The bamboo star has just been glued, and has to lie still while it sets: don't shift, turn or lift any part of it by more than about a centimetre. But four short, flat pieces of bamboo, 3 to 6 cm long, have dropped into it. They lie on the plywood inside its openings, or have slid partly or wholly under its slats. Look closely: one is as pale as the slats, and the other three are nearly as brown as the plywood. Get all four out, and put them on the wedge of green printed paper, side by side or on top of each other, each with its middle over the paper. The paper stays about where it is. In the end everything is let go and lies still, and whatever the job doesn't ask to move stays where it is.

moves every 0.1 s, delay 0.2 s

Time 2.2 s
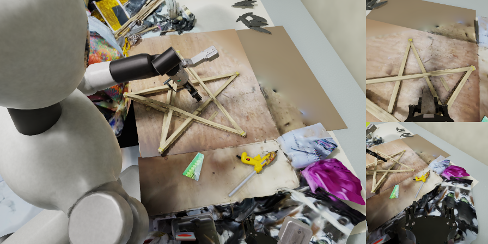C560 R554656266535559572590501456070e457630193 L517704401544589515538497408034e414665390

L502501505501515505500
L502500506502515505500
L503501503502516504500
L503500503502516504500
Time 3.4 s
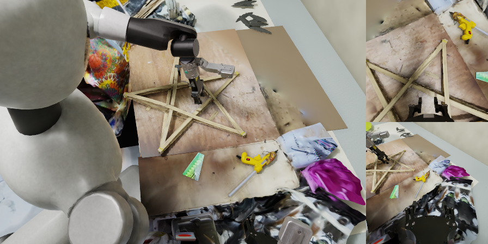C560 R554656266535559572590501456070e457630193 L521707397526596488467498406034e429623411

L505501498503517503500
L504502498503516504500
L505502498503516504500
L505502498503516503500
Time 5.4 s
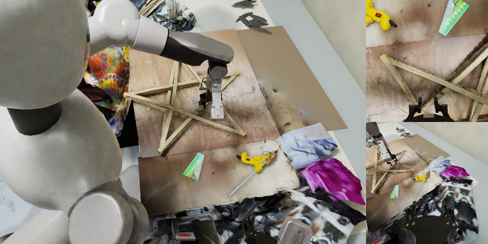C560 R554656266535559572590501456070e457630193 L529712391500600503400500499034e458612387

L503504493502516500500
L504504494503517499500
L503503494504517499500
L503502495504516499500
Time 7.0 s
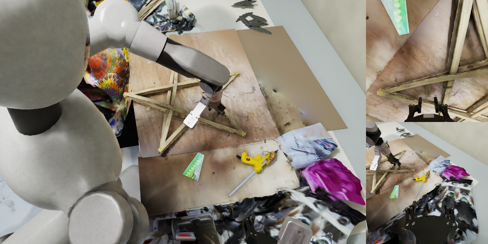C560 R554656266535559572590501456070e457630193 L534714387513598515421501561034e457613388

hold
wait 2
L499503499500500501493
L499506499500500501493
L500506498500500500495
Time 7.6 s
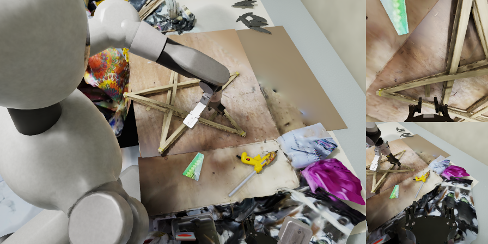C560 R554656266535559572590501456070e457630193 L534715387512598516421500561033e457614388

L500507498
L500507499e498512500
L500507499e498513500
L500508498
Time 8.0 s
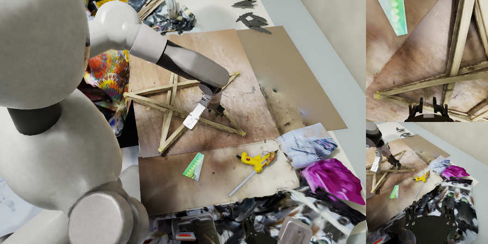C560 R554656266535559572590501456070e457630193 L534717387512598516421500561027e457615388

L500507500
L501506499
L501506498
L501507499
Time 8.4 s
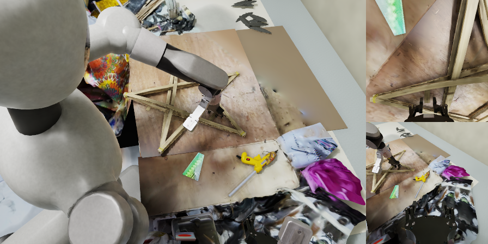C560 R554656266535559572590501456070e457630193 L534720387512598515421500561027e457619388

L500507499e499512498
L500507499e498513499
L500508498
L500507500
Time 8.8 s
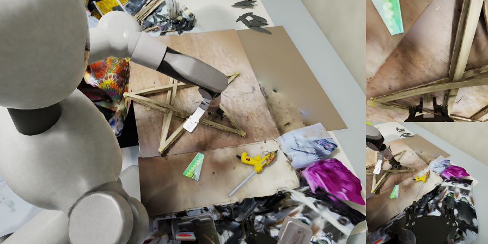C560 R554656266535559572590501456070e457630193 L534722387512598516421500562027e457622387

L501504499
L501503498
L501502499
L501503499
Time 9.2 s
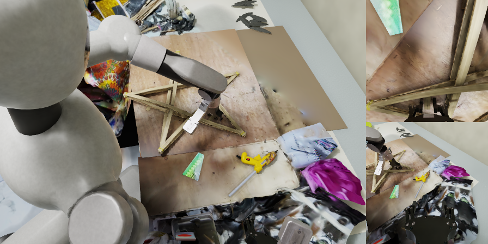C560 R554656266535559572590501456070e457630193 L534725387512598515421500561027e456624387

L500500500
L500500500
hold
hold
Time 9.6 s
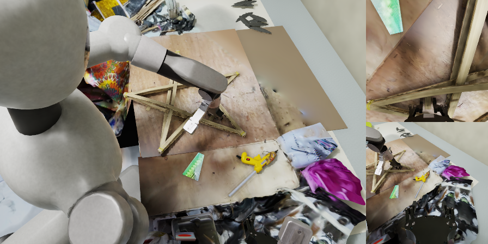C560 R554656266535559572590501456070e457630193 L534725387512598516421500561027e457624386

L500501500
L500502500
L500502500500500500490
L500503500500500500491
L500503499500500500486
L500502498500500500491
L499502497500500500494e498507501
L499502497500500500494e498507501
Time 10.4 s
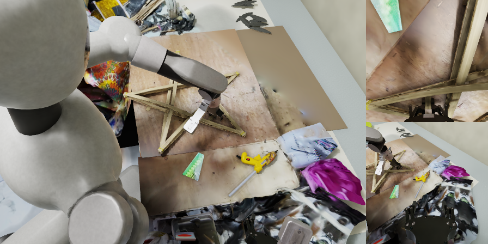C560 R554656266535559572590501456070e457630193 L534725388512598516420500561016e456625386

L499502497499500500495
L499501498499501500505
L499501497
L499502497
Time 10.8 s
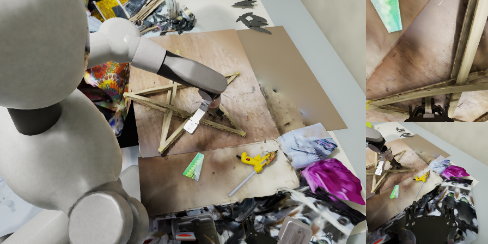C560 R554656266535559572590501456070e457630193 L534725388512598516420500561016e456626386

L499502498
L499501498
L499498497
L499494497
L500475498
L501457500
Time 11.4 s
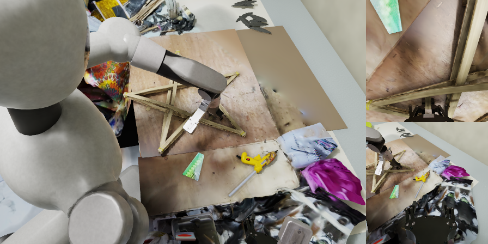C560 R554656266535559572590501456070e457630193 L534725387512598515421500561016e456625387

L497463486501505499500
L491477470501510499500
L483491453500515500500
L479498445501518499500
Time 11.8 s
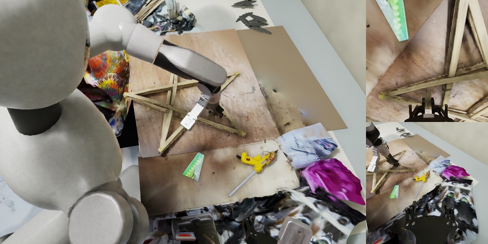C560 R554656266535559572590501456070e457630193 L532713382512598515424500565016e454618392

L477502441501520500500
L477503441500520500500
L478502440500519499500
L477502438500519499500
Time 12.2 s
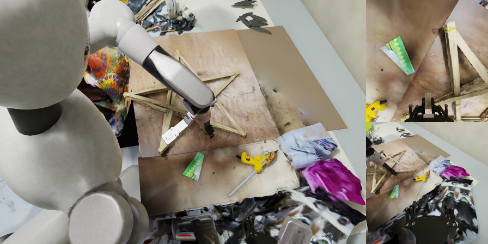C560 R554656266535559572590501456070e457630193 L523713360515598511442500582016e454616392

L478503438501520499500
L477503438501520500500
L482510452500515500500
L489516467500510499500
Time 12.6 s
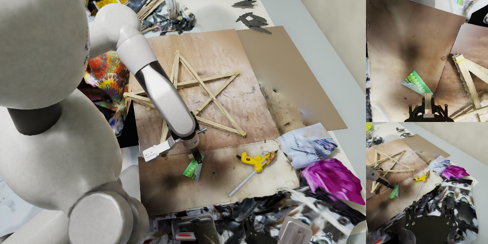C560 R554656266535559572590501456070e457630193 L513715335518598507466499594016e457617387

L495518484500505499500e500522492
L501517494e497524497
L502512499
L503506499
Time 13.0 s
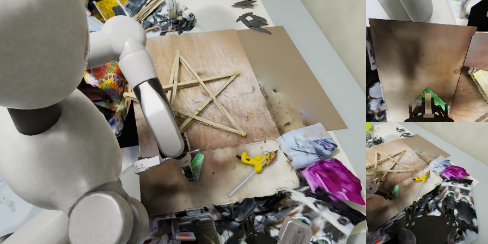C560 R554656266535559572590501456070e457630193 L508723324518598505479499598016e460622382

L503502500
L503499500
L503498499500500499514
L503498499500500499506
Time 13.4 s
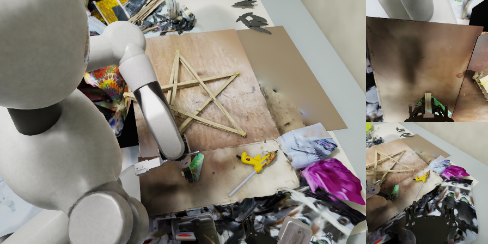C560 R554656266535559572590501456070e457630193 L508725324518598504478500598016e459625381

L504498499
L503498500
L503498499
L502499499
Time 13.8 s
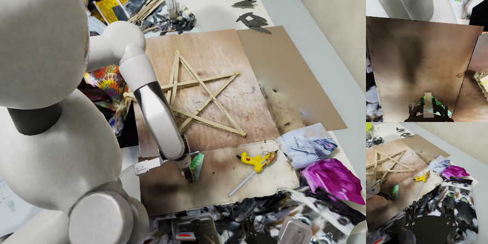C560 R554656266535559572590501456070e457630193 L508725324518598504478500598022e459625381

hold
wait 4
L500496500
L500492500
L500479508500496501540
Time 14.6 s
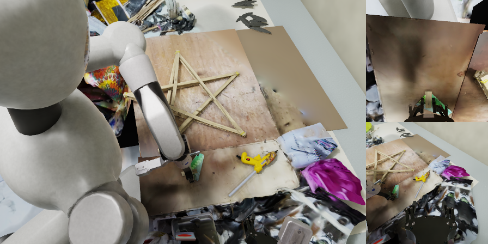C560 R554656266535559572590501456070e457630193 L509724324519598504478500598022e459625382

L501469518500492501540
L506473538499484502535
L506482553498478504517
L507487563498474504507
